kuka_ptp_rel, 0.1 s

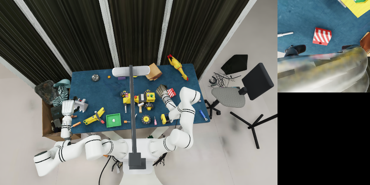R joints 74 -73 -20 -113 -29 78 -72, 452 -244 143, 29 -39 -87, 80 59 1, 83, tips -9 71 141, -18 143 151, -18 82 83, -33 77 73, -53 77 67. L joints 13 -64 -32 -97 102 66 1, 354 432 241, 58 -34 -74, 81 12 58, 49, tips -3 85 144, 13 129 162, 19 77 104, 39 77 99, 54 76 80. Camera -154 7 1356, 45 -3 -89, -6 -100 0

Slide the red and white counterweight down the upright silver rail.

R: PTP_REL {A1 -0.29, A2 -2.64, A3 1.24, A4 3.69, A5 3.65, A6 -0.37, A7 -0.05}
R: GRIP(90.2)
